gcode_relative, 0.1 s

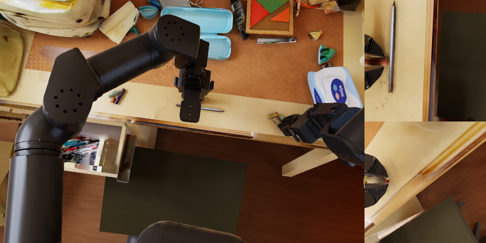R 443 -244 18, 22 30 -93, -80 60 0, 9. L 494 27 15, 0 -1 -100, 0 100 -1, 15. Camera 147 14 950, 28 4 -96, 13 -99 0

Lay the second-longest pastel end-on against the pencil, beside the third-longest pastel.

T1 G91 G1 X0.2 Y0.3 Z4.0 A0.0 B0.0 C0.0 S4.9
T2 G91 G1 X0.6 Y-0.2 Z4.4 A0.0 B0.0 C0.0 S14.7
